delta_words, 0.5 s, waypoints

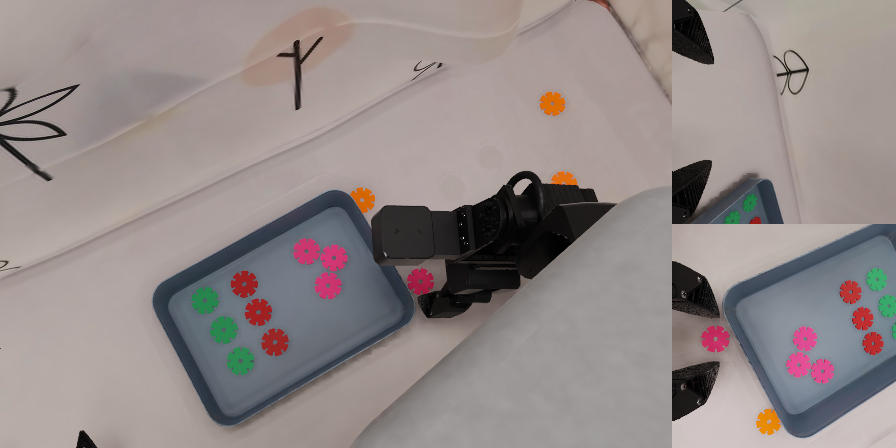R 98 848 153, -30 96 -1, -5 -1 100, 44. L -299 783 -18, -13 58 80, 99 0 16, 92. Camera 880, 0 97 25, 100 0 0

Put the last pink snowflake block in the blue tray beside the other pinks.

R right 2 down 23 tipaway 0 close 2
